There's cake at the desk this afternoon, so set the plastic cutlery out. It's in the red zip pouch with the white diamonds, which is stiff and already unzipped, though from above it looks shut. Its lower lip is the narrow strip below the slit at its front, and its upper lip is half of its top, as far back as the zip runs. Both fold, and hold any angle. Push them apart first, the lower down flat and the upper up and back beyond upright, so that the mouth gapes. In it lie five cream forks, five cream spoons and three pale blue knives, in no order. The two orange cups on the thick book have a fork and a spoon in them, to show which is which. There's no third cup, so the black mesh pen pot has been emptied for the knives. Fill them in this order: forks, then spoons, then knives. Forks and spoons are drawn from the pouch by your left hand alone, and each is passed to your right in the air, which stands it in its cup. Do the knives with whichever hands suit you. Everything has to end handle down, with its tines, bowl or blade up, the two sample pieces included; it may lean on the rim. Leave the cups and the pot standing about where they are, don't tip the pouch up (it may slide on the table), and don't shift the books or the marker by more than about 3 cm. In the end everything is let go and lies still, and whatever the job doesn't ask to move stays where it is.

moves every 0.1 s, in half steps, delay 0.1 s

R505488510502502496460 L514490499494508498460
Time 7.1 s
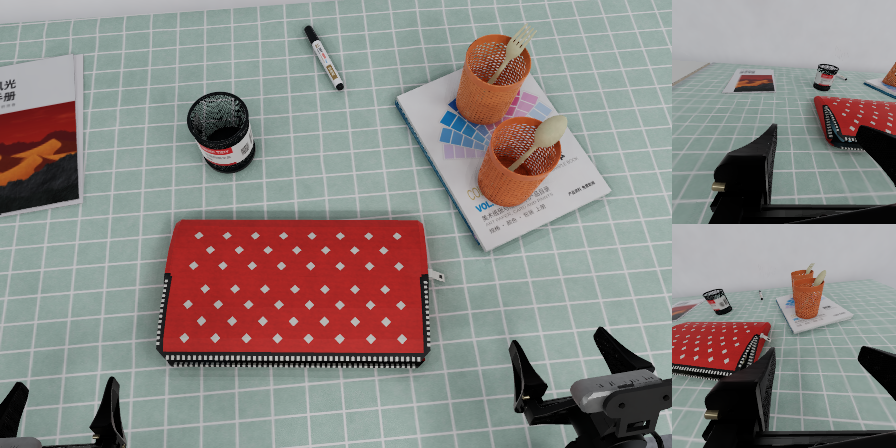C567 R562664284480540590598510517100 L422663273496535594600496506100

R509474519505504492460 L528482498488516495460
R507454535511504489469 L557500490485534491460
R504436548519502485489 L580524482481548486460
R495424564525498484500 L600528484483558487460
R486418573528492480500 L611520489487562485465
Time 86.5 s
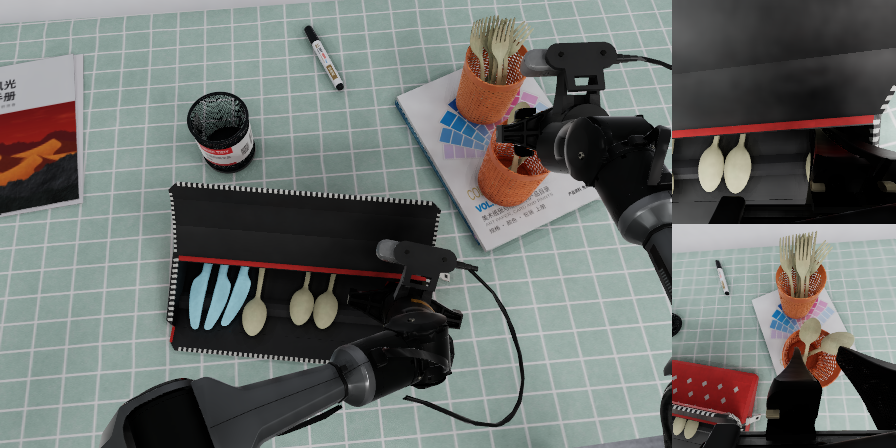C567 R560652348492585552600504508045 L521691308500586552598510482006

R500502504
R500502504 L498502498498502502505
R501480492
R502460480
R502448470502498498509 L496492494490498501500
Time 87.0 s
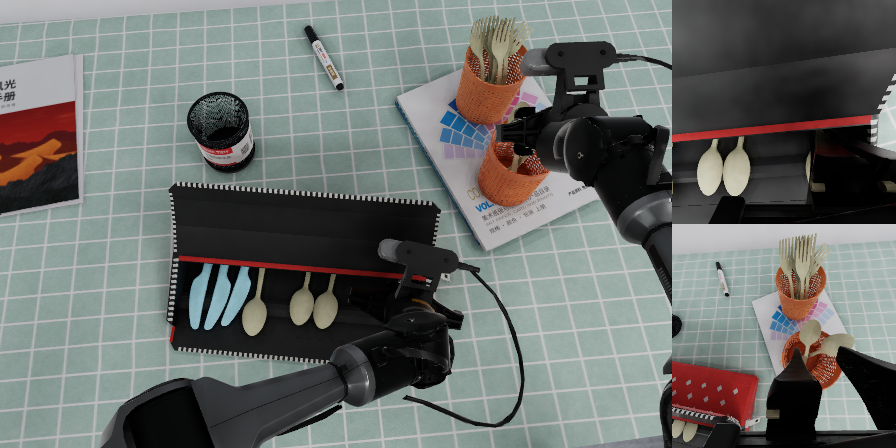C567 R560652348492585552600504508045 L521691308501586552597511480006

R503442462504496498509 L495484490482498503500
R503444460506496496505 L495476486474498504500
R503448460506494496500 L491468481469498508500
R498468454511490493500 L486462455463498507500
R494484449517484489500 L480462426459500509500
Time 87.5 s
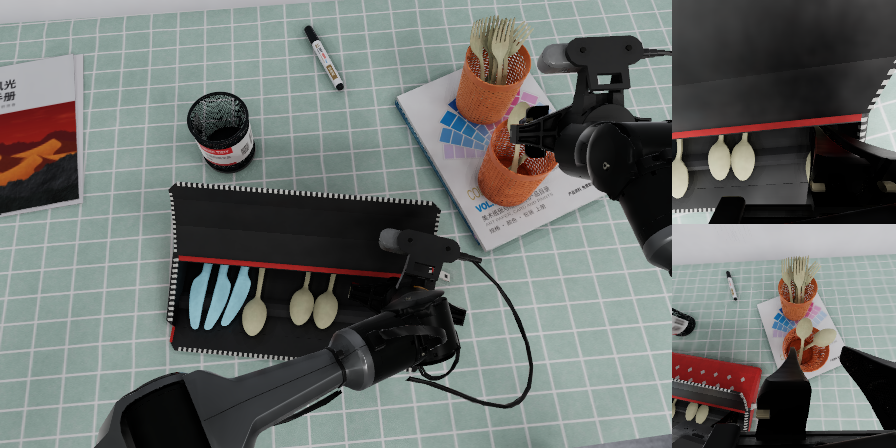C567 R561642342492582556599504509054 L521687306499592540597510479006

R488498447523480488500 L474454398459500505500
R484500453529478486500 L473440384466502499500
R474500452533474487500 L475410406479502486500
R468498451537472487500 L475388436490500475500
R460494451539470487500 L465386489494480469500
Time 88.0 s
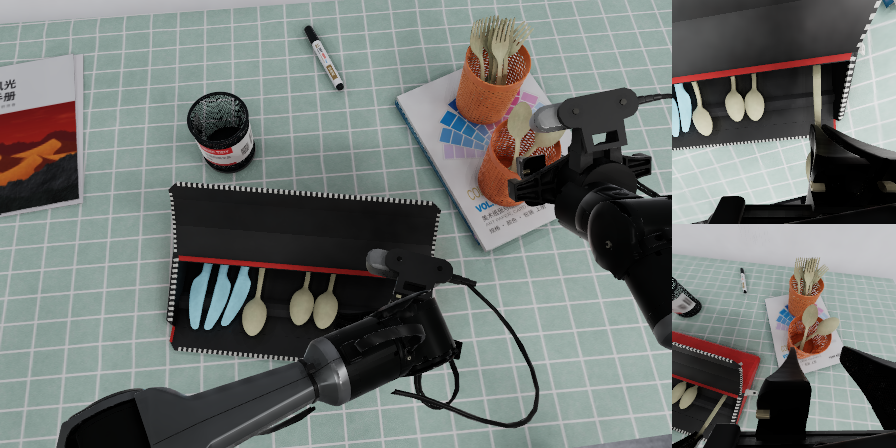C567 R558644331489574567597494522054 L516676289501598519597504477006

R456492450541468487500 L458394527493460467500
R450490448543468489500 L456406553487446467500
R446490446545466490500 L457412561485440465500
R438488445547464492500 L471410566487442461500
R434484445547462492500 L483410567487444457500
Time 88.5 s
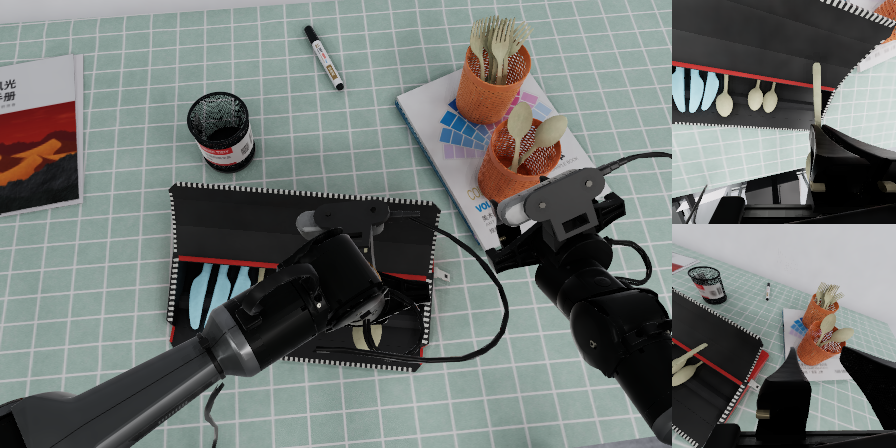C567 R549646320477555580589478540054 L508656297517597518598481506006

R428480442549460494500 L496418570487446457500
R425478440552458496500 L504428573487448459500
R421474440554456498500 L513448565487458463500
R419470439556456502500 L520470556486466469500
R416466441556458506500 L519488540490476477500
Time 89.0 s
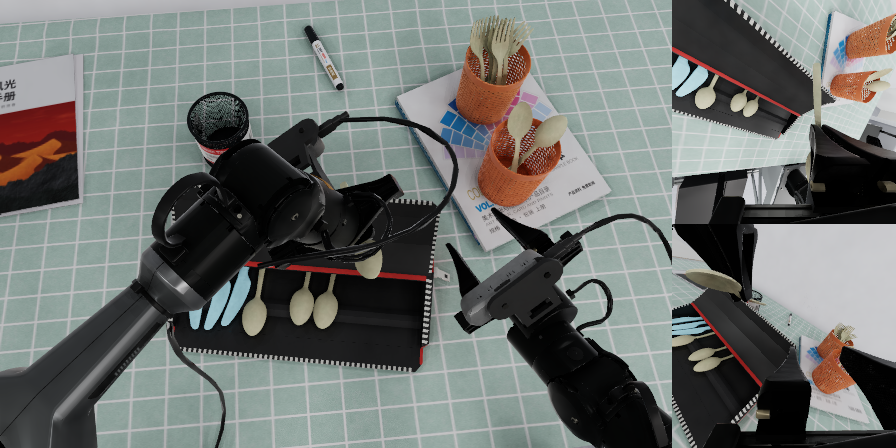C567 R535645309455528585575460553054 L506643312536591522581458541006

R418466443556460508500 L520492530493482481500
R430472452547468510500 L517492517497490486500
R439474459541474511500 L513490511499494490500
R456478470529482510500 L510490505500498494500
R470482480521488508500 L508492505
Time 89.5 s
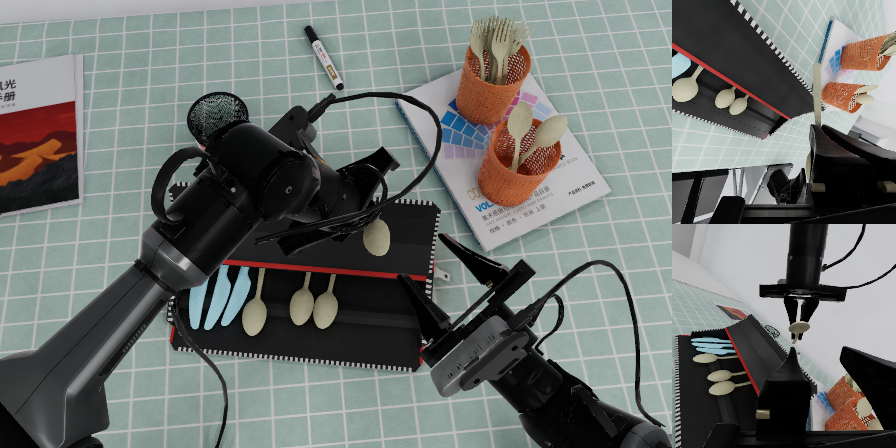C567 R521640301435498576565446554054 L508643317541589521573454550006

R483490489512492505500 L508492505
R491498493506496500500 L508492505
R494500494 L506492502
R496502496 L504496502
R496502496 L502498500
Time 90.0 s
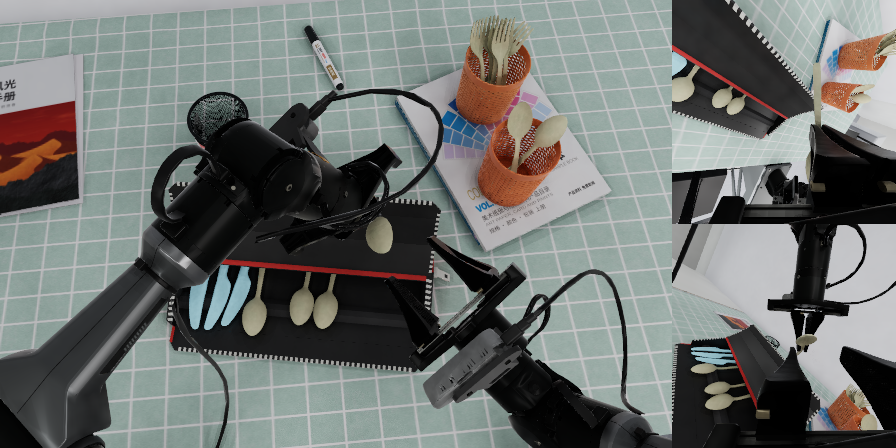C567 R518638300432491573564444552054 L509642317542588522573453550006

R498502496
R498502496
R498502498
hold
hold
hold
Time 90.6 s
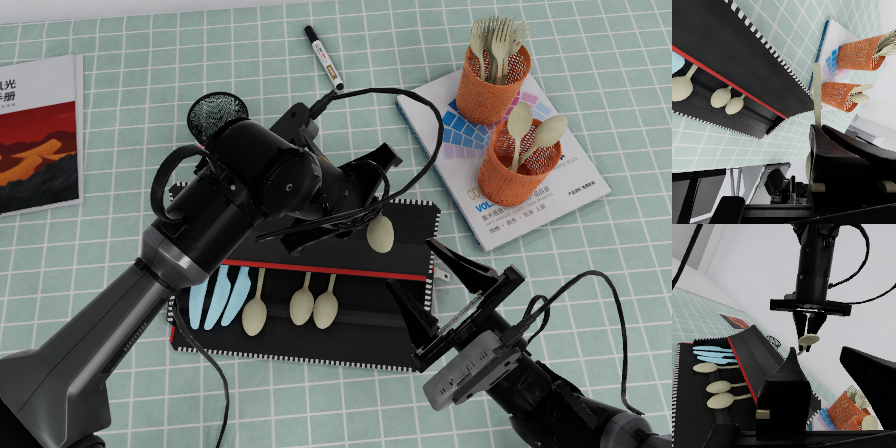C567 R518639299432491573564444553054 L509642317543588522572452550006

hold
R487498513500500502500
R476496526498500504500
R463490541
R458484549
R467486541
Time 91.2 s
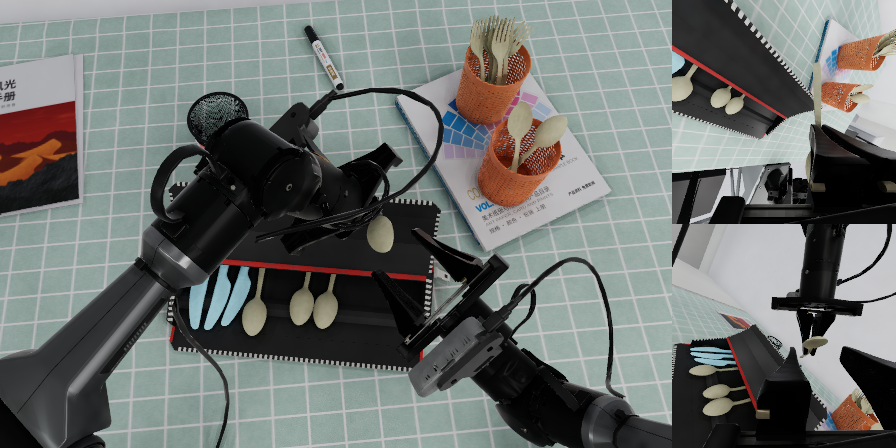C567 R514639303431492572563444554054 L509641317543588522572452550006

R476488530
R486492519
R493494511
R498496506498502504460
R500496504498502504460
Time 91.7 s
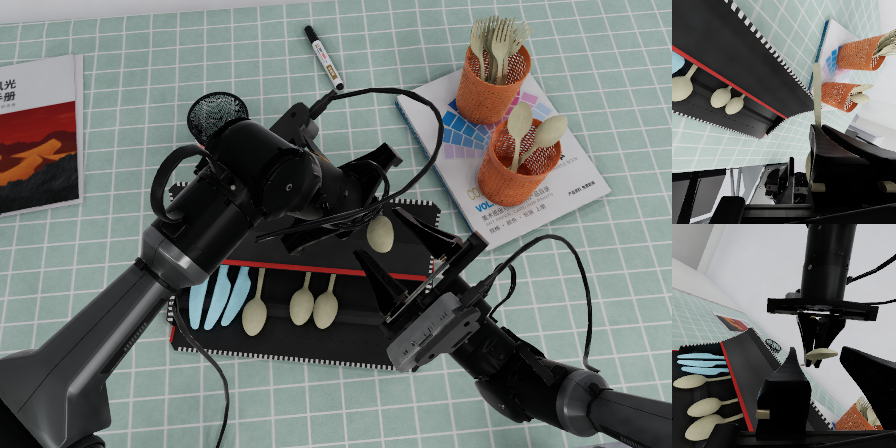C567 R510638307431491572563444553047 L509641317543588522572452550006

R500496506498502504460
R500496504500502502469
R500496504500500502469
R500496502500500502469
L487484493500500500514
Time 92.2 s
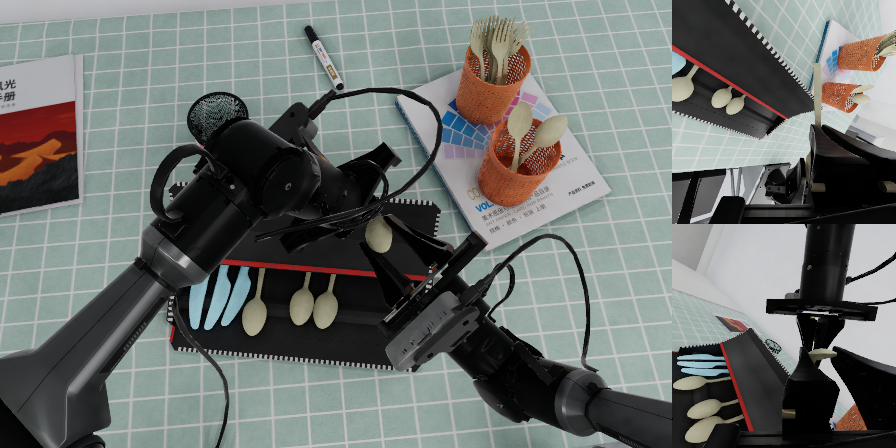C567 R510638308432491572564445553031 L509642317542588522572453550006

L471468488500500500513
R515488511490506499490 L455492486511500515508
R533480519480510494490 L443524483520498530500
R561464539464520493490 L441554487529502542500
R586454553453530490490 L449566490536506547500
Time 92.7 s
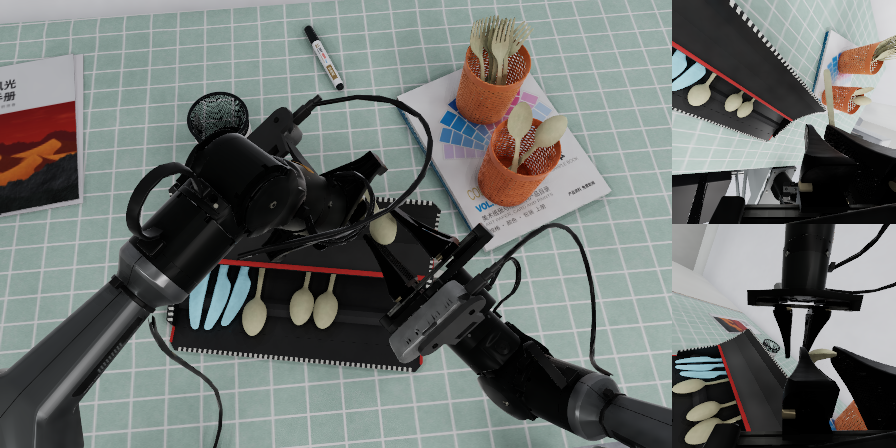C567 R512634310434495575566448555031 L503642315536589528576455547018

R601454562442538491490 L455564490541514545500
R607460563438540493490 L459560491541520541500
R608466561438542499490 L463558487539526539500
R608470559440542501490 L465558483539532537500
R604476554444542504490 L468560477535536535500
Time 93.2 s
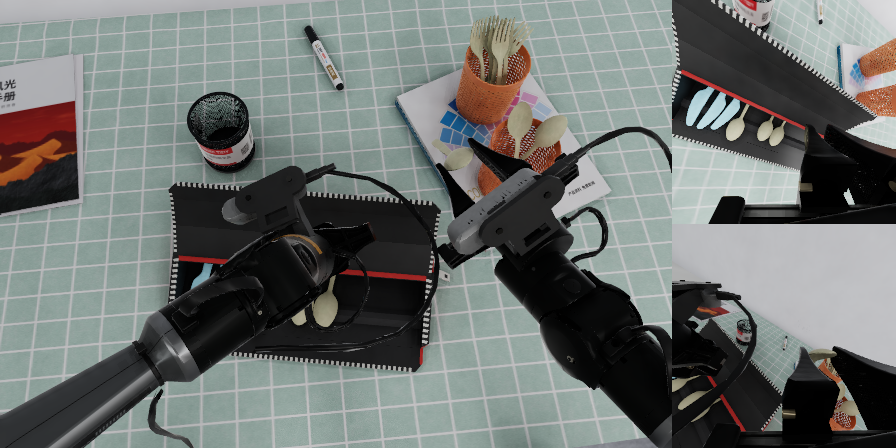C567 R531622323456527586579467551031 L495656311514587547592471527018

R602480552443542506490 L470560472531540535500
R598496554443544508490 L473564466525542534500
R596504556443544510490 L471566462519542534500
R590516553445544512490 L472568468514538529500
R584522553447542512490 L476568474510532525500
